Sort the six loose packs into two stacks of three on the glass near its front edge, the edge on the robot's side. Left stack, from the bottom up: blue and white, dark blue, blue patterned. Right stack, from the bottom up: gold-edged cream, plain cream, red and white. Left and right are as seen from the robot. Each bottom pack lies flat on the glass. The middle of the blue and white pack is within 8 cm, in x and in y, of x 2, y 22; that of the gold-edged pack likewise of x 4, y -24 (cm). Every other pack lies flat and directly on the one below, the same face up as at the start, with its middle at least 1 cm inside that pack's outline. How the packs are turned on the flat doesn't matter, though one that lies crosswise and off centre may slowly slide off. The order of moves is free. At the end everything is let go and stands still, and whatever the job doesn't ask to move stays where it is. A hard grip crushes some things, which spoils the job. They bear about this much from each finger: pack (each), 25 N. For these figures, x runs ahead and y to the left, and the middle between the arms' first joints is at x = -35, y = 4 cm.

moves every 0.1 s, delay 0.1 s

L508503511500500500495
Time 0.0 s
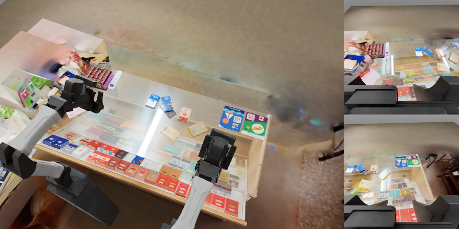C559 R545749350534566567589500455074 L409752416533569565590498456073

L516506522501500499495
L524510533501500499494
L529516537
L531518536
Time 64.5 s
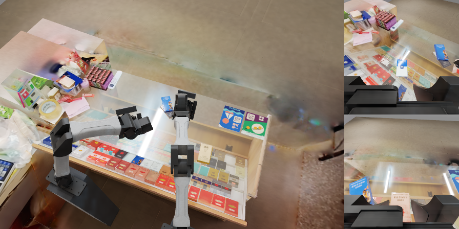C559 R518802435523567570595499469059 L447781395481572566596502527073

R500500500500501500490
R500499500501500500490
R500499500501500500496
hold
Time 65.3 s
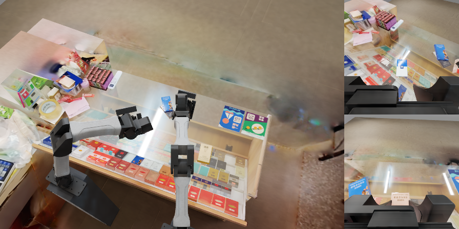C559 R518802435524567570595499468044 L447781395481572566596502527073

R507412500516499499495
R507417502515499499495
R516427496515499499495
R524445487512498499505
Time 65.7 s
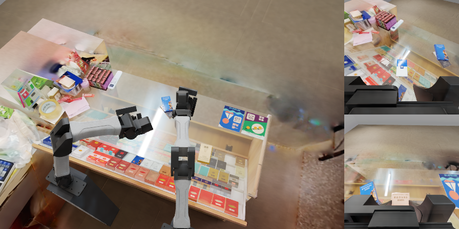C559 R520785435525559577595502468044 L447781395481572566596502527073

R520468484506497499500
R522476480504497498500
R521475479505496498500
R518475470505494498500
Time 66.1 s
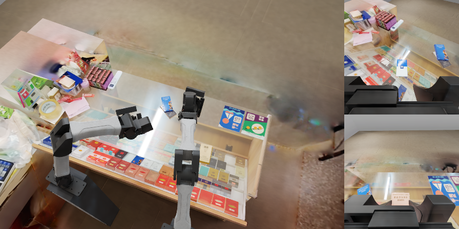C559 R529784427527560576594501466044 L447781395481572566596502527073

R519470469507494498500
R519467470509494497500
R518468471509494497500
R514472470508494497500
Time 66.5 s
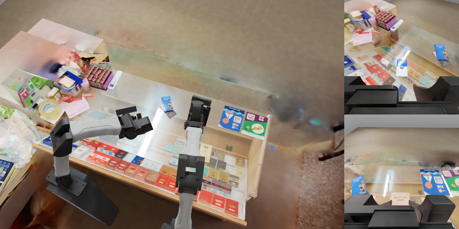C559 R535784415526561575594501467044 L447781395481572566596502527073

R511476469507494497500
R509479466506494497500
R507481466506494497500
R506482465506494497500
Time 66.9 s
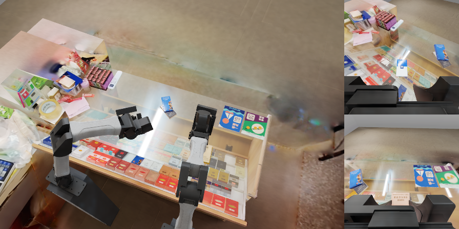C559 R540784402525561575595500468044 L447781395481572566596502527073

R505482465506494497500
R503485465505494497500
R502487466504494497500
R500486479505494497500
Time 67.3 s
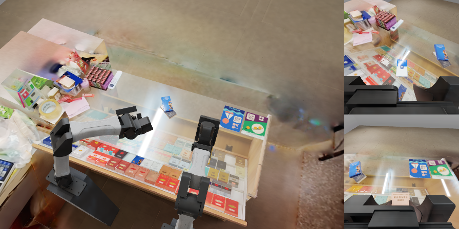C559 R542786387524561575595499470044 L447781395481572566596502527073

R499491483504494498500
R498494485503495498500
R497496483502495499500
R498493488502496499500
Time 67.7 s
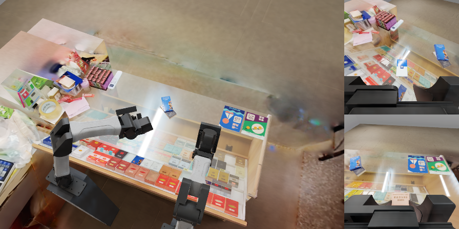C559 R542788381523562575596499471044 L447781395481572566596502527073

R498494495502496499500
R498495499502496499500
R497498499501496499500
R498501499501496500500
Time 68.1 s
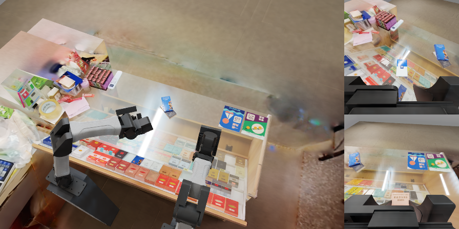C559 R542789378522564574596499472045 L447781395481572566596502527073

R498502499500497500500
R498503499500497500500
R498506499499497500500
R498508499499497500500
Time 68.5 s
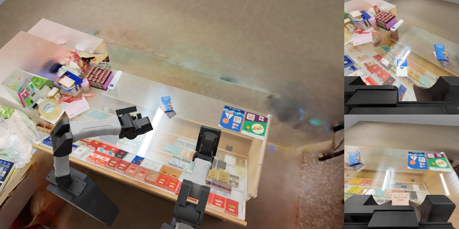C559 R542790378522564574596499472045 L447781395481572566596502527073

R498508499499497500500
R498505499499497500500
R498502500500497500500
R498500500501497500500
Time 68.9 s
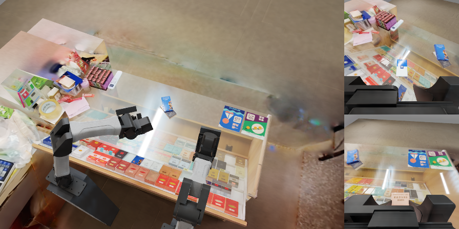C559 R542792378522565572596499472045 L447781395481572566596502527073

R498500500501497500500
R498500500501497500500
hold
hold
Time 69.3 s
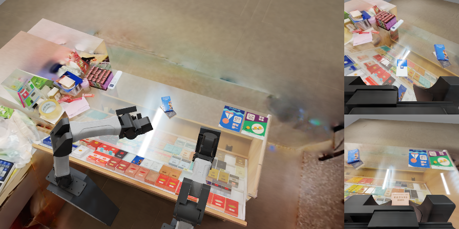C559 R542792378520565573596499473045 L447781395481572566596502527073

hold
hold
hold
R500502500499500500500
